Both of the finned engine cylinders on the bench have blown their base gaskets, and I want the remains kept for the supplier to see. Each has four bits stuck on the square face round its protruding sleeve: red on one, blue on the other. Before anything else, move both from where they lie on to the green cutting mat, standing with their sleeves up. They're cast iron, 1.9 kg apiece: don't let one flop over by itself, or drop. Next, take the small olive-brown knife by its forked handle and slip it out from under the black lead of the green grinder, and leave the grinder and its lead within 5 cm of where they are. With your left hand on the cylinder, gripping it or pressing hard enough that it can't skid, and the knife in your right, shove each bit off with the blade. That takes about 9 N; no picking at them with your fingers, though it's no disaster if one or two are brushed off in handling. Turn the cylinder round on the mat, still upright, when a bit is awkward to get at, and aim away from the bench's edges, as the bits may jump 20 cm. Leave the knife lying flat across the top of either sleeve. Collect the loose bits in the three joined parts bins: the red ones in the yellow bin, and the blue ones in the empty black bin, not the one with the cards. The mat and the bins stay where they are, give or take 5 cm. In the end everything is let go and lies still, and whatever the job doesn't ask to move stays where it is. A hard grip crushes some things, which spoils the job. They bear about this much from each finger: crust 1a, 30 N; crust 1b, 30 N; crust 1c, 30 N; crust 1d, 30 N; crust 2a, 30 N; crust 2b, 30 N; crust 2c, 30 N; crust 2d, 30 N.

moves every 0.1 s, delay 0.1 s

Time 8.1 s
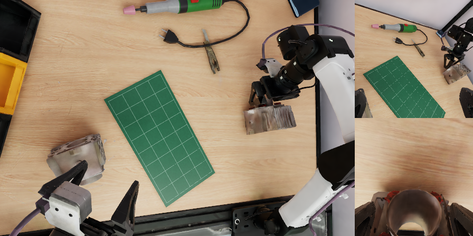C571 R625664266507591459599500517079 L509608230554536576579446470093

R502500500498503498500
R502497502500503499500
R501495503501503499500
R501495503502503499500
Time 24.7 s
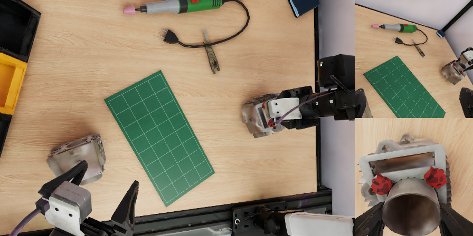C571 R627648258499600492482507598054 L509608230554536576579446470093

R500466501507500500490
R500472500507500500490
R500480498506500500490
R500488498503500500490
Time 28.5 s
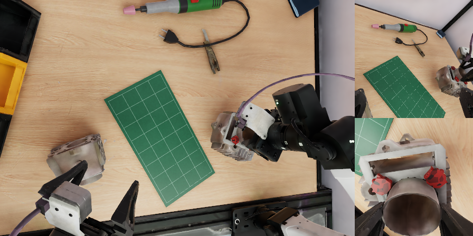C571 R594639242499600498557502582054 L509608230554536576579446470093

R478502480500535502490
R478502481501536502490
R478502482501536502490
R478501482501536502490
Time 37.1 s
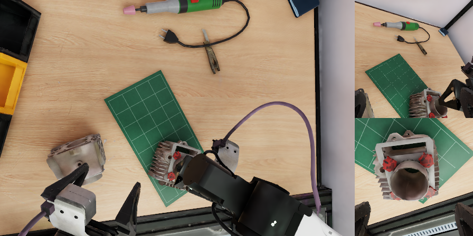C571 R561637222495600504591506460089 L512608227552540575581450470093

R545472514516485495500 L487501488495482512500
R544480512515486493500 L483505492494481512500
R545485514515485492500 L482511491494479514500
R546487516516484492500 L479515491494477515500
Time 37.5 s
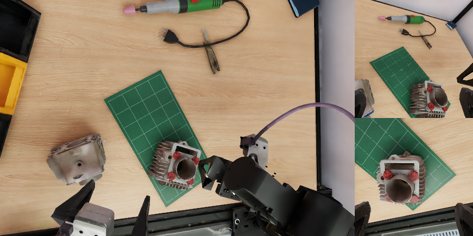C571 R572628226494598518595511472089 L512609222541549577588457480093

R541490515515485493500 L480512491496479513500
R541491517516485494500 L478515490496478514500
R540492519518483494500 L475516490497477514500
R533495519516485495500 L478512491498480512500
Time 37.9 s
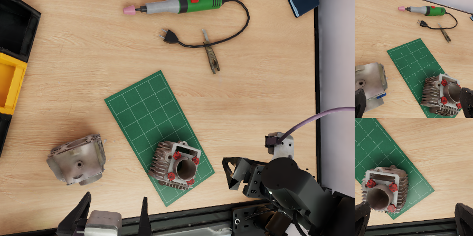C571 R585624229495596528598510485089 L512614217525559577595468494093

R534494521518484495500 L479519489498480513500
R534493523519483495500 L477524489499479514500
R529496521517485495500 L479520489500482512500
R528495520517484496500 L480525491501484511500
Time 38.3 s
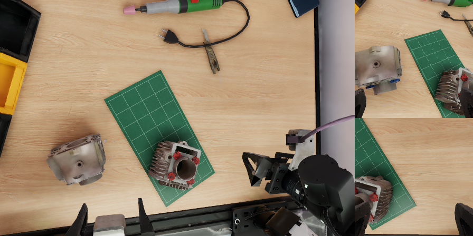C571 R597623234493592540600508498089 L512623213506566575598482509093

R524496520517483496500 L480528493501485509500
R526499521516483497500 L480534493501487509500
R526498521517482497500 L480542492501488513500
R522496522518481498500 L482542492500489513500
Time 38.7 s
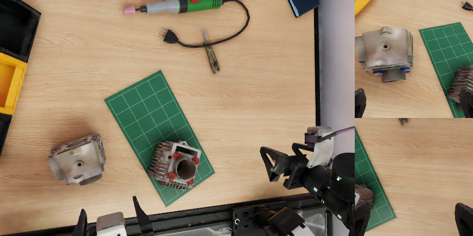C571 R608623237491586549599505509089 L510633210493568573597487521093

R518496521517481498500 L485538492500490511500
R510496518515483499500 L487529493500492507500
R500495515511486499500 L488522497500494504500
R494496512508489500500 L488519501500496503500
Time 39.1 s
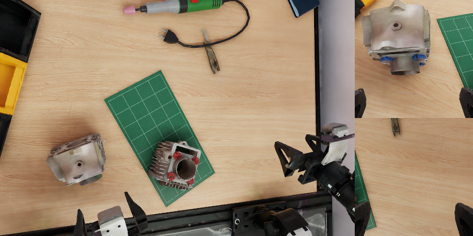C571 R616623241487581557598502519089 L509644208482568571596496529093

R492497510506492500500 L487518503500498504500
R494498508506496501500 L487516504501498505500
R496498508505497501500 L487513504501499506500
R497498508505498501500 L488511504501499507500
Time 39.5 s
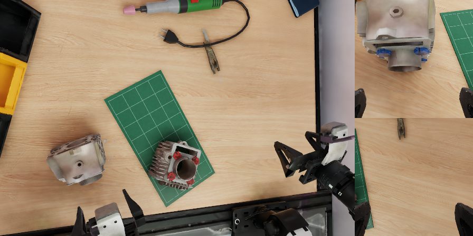C571 R614622242484580558597501525089 L509649208482568571595494530093

R497498507504499501500 L487510505500499507500
R498498505503500501500 L486510505500499507500
R499499503 L485510505500500508500
L486507503501501508500
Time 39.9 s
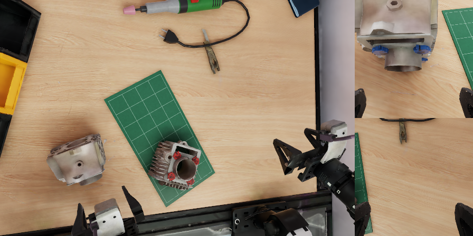C571 R614622243483578560597501526089 L509651209482568571595493531093

L487504502501501508500
L487502502501500508500
L486501501501500508500
L485501501501500509500
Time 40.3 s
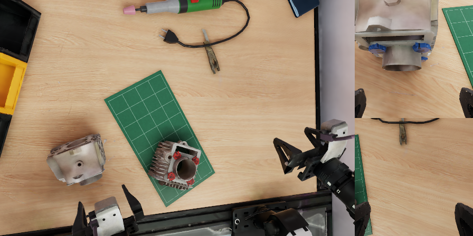C571 R613622244483578561597501526089 L509653210482568571595493531093

L485500501501500508500
L486499501501500508500
L488498502501500507500
L491498502501500505500
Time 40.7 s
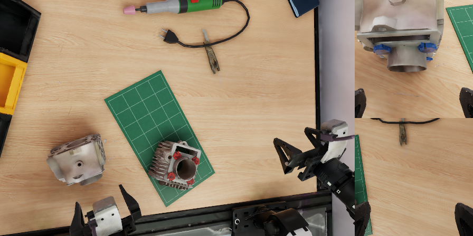C571 R613622244483578561597501526089 L507653209479568570595497531093

L495498502501500503500
L497498502
L500498501
hold
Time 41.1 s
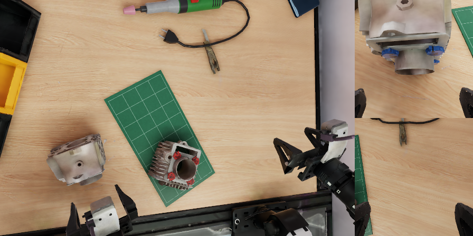C571 R613622244483578561597501526089 L505653210477567571595500531093

hold
hold
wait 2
L499507508500500499495
L497513515500500499495
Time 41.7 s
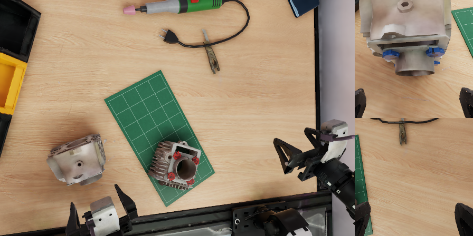C571 R614622243483578560597501526089 L505653210476567571595501531092

L497516518
L502514517500502497494
L509511515501503495495
L509509513501503495500
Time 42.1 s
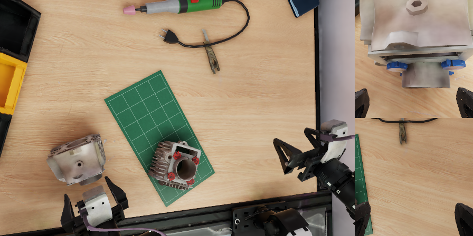C571 R614622243483578560597501526089 L500658215473567569594504533084

L509508512501503495500
L509506509501503495500
L509505509502502495495
L508505508502502495495
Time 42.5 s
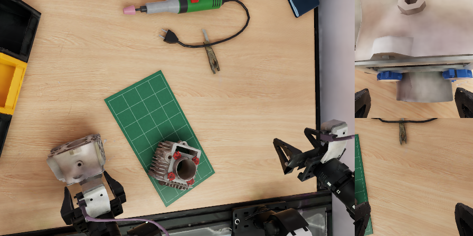C571 R614622243483578560597501526089 L500660217474567570595503532082

L507506509502501495500
L506506508501501496500
L507503507501501496500
L508501505501501496500
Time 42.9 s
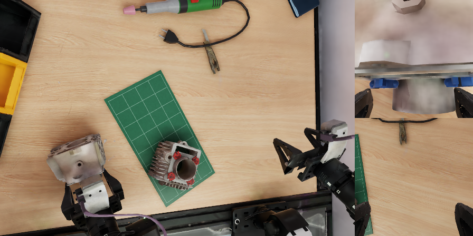C571 R614622243483578560597501526089 L500661219475567570595503532079

L508501503501501496500
L507501502501501496500
L506501502501501497495
L505501502501501497495
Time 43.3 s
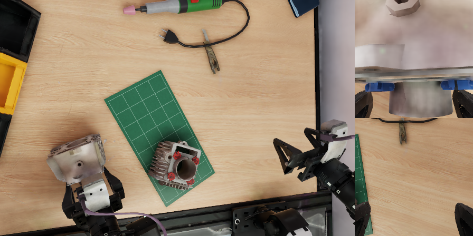C571 R614622243483578560597501526089 L501662219475567570595502531078

L505501502501500497490
L504500501501500498490
L502500501500500498490
L501500500500500499490
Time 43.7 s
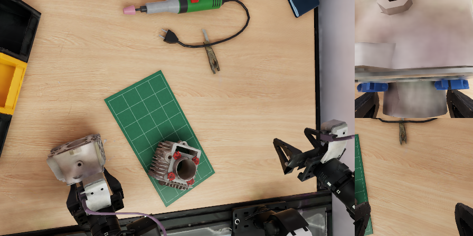C571 R614622243483578560597501526089 L502662220477567571595500531064

L500500500500500500490
L500500500500500500490
L500500499500500500490
L500500500500500500490
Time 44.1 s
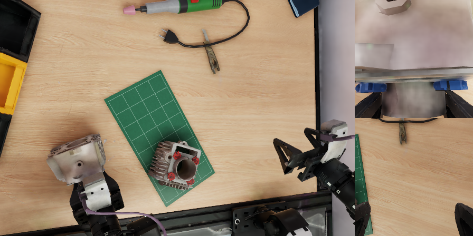C571 R614622243483578560597501526089 L502662220477567571595500531055

L500500500500500500495
L500500500500500500495
L500500500500500500495
L500500500500500500505
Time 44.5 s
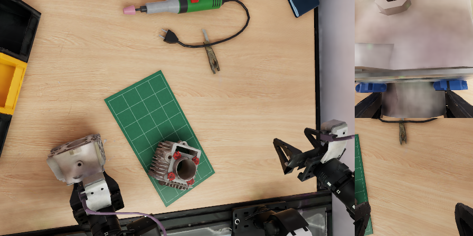C571 R614622243483578560597501526089 L502662220477567571595500531055

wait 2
L500500500500500500490
L500499500
L500493499499500499490
L500486499498500499490
L501479499497500498490
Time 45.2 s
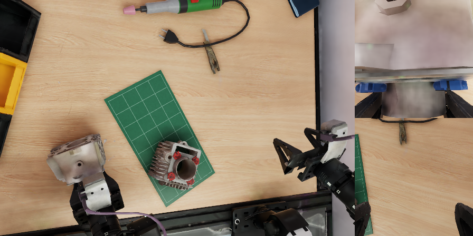C571 R614622243483578560597501526089 L502662220478567570595500530055

L502473499497499498490
L503468501497499498490
L504463504
L505458507502499498490
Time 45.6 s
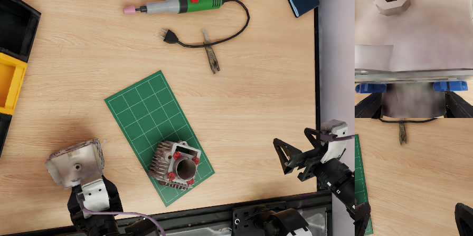C571 R614622243483578560597501526089 L501660217479575563595502531055

L505454509504499498490
L506450512507499499490
L505446515510500499490
L504443518513500500490
